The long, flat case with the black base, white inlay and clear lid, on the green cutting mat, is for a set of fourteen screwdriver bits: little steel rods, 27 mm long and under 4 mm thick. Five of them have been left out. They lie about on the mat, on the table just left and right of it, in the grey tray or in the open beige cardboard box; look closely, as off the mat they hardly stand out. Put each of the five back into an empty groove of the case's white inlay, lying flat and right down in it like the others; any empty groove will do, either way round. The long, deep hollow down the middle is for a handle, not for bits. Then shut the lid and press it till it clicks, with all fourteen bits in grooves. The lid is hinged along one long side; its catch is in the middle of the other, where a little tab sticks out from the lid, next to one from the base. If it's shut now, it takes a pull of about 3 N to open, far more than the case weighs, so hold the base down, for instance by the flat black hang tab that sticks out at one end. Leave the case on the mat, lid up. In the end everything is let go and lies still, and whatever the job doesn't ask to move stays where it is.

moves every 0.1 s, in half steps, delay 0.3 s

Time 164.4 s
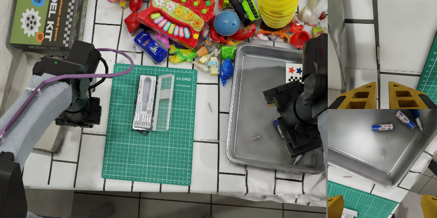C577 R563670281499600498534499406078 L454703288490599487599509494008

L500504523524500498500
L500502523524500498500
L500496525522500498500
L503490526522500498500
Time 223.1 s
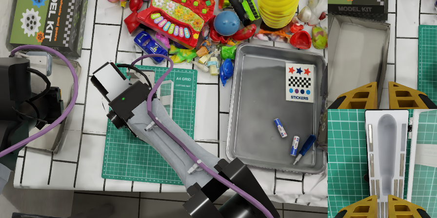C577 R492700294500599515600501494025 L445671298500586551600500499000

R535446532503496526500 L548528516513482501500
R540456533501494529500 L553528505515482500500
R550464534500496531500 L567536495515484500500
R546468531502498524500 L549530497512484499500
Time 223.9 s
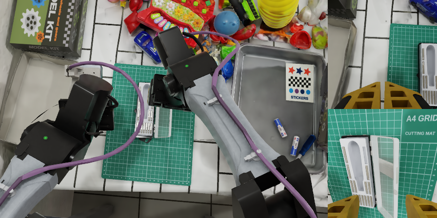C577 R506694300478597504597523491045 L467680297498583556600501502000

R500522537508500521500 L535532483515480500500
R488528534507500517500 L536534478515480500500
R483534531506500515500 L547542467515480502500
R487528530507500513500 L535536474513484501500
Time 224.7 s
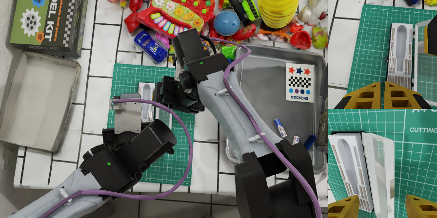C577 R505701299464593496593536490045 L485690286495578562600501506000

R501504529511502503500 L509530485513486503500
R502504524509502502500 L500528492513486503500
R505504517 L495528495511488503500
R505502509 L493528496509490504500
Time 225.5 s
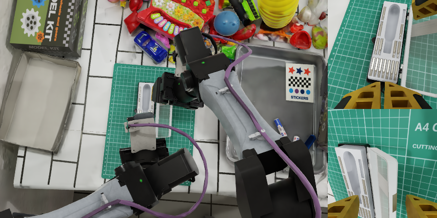C577 R505702303461592501592539492045 L491699280491574566599500514000

L491522496508494506500
L487518499506496507500
L486512502506496507500
L486510502506496509500
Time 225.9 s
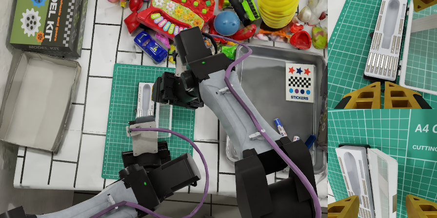C577 R505702303461592501592539492045 L492702279491574567599499515000

L484510500506496509500
L484510500505496509500
L485508500504498507500
L492504500
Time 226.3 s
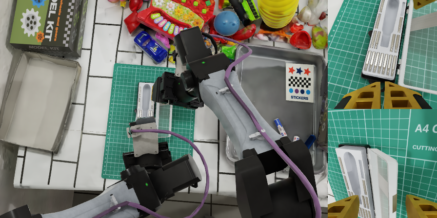C577 R505702303461592501592539492045 L492702279490573568599499516000

L494502500
hold
hold
hold
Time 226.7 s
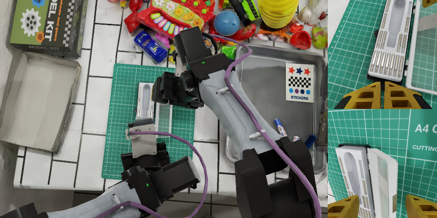C577 R505702303461592501592539492045 L491703279487571569599501517000

hold
R497504497500498500500 L504508493
R495506495 L505512486
R494508493500496500500 L505514486
R493512489 L502514493
R493514487500494500500 L502514501
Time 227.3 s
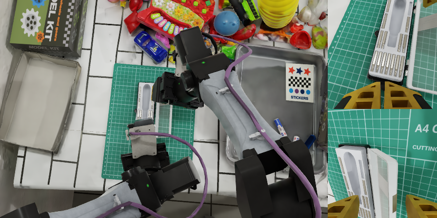C577 R505702303461592501592539492045 L491704278487571569599502517000

R493514487501494502500 L503514503
R492510494 L502514506
R493506496 L503514510
R491504498 L500510508
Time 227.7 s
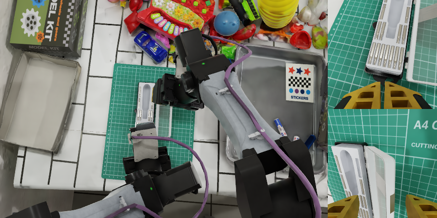C577 R505703302461592500592539493045 L491707277487571569599502516000

R491502498 L500506506
R491502496 L499502504
R491504496 L499500504
R493502496
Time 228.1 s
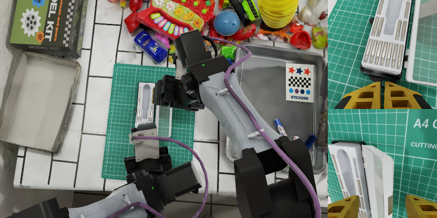C577 R505704302461592500592539493045 L492708277488571569599501516000

R493502498
R493500498
R493498498
R493498498
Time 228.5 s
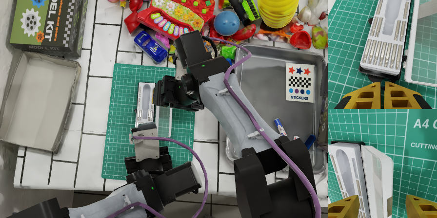C577 R505704302461592501592539494045 L492708277488571569599501516000

R495500497
R495500497
R497500497
hold
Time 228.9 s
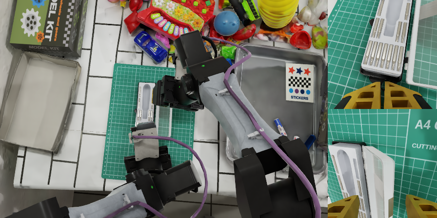C577 R505704302461592501592539494045 L492708278488571569599501516000

hold
hold
hold
R496500501 L504504501
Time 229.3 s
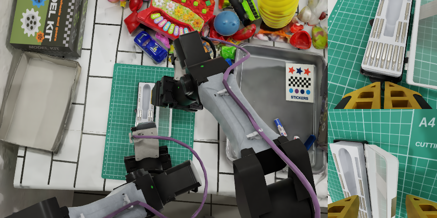C577 R504704301460592500592540494045 L492708278487571569599502516000

R490498503 L506508500
R486496504 L506512500
R485490504 L506512500
R484484508 L507514496
R482476511 L506520490
R479470514 L505520486
R477464516 L503520487
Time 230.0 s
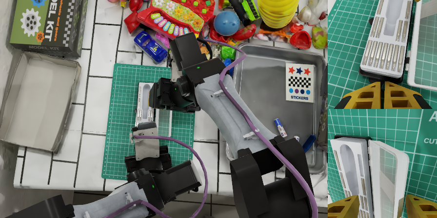C577 R502705300461592499592539496045 L492709278487570570599502517000

R478462512 L498520486494500500500
R482462509 L498520486493500498500
R481466507 L498520484491500498500
R481468505497504497500 L498520484491500498500
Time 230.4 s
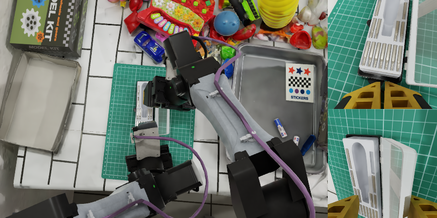C577 R499702302459591501591541498045 L492709279486569572599502517000

R476474504497504497500 L498520484492500500500
R474480505497506497500 L498520484491500498500
R472486505497506497500 L498518484492500500500
R472488505497506497500 L498518484492502500500
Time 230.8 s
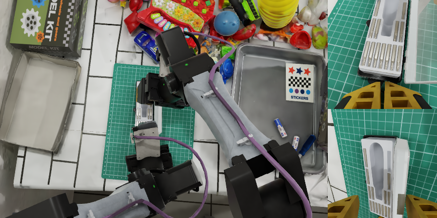C577 R495698302459591501591541499045 L492709279487568572599501517000

R473492507497506495500 L498518484492502500500
R473496509497508495500 L498518484492502500500
R477502508498508494500 L498518484490502501500
R480506510499508496500 L498518484490502501500
